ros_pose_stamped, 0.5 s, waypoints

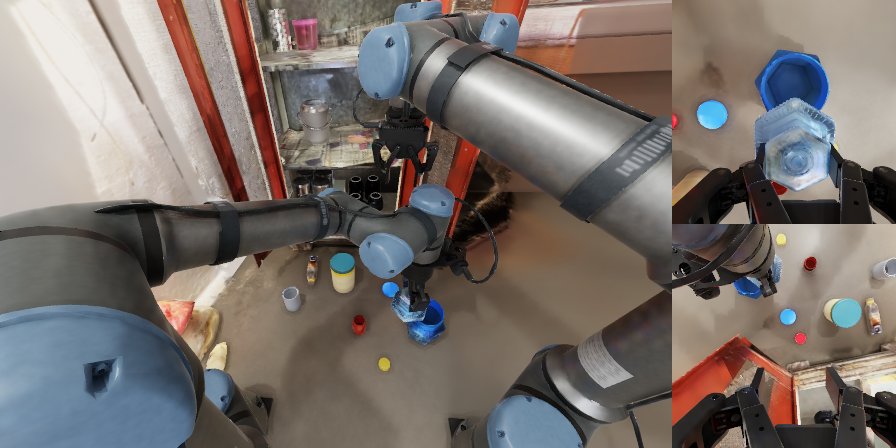R 429 -91 423, 0 -3 -100, 20 98 -3, 59. L 274 -126 170, -1 -1 -100, -98 -18 1, 55. Camera -112 -9 744, 75 12 -65, 11 -99 -6
right_pose: {position: {x: 0.4294, y: -0.0908, z: 0.4226}, orientation: {x: 0.101, y: 0.995, z: -0.013, w: 0.000}}
right_gripper: {position: 0.0593}
left_pose: {position: {x: 0.2742, y: -0.1261, z: 0.1700}, orientation: {x: 0.767, y: -0.642, z: 0.000, w: 0.004}}
left_gripper: {position: 0.0552}

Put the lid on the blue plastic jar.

right_pose: {position: {x: 0.4293, y: -0.0909, z: 0.4225}, orientation: {x: 0.101, y: 0.995, z: -0.013, w: 0.000}}
right_gripper: {position: 0.0603}
left_pose: {position: {x: 0.2811, y: -0.1807, z: 0.1505}, orientation: {x: 0.768, y: -0.641, z: 0.000, w: 0.004}}
left_gripper: {position: 0.0152}
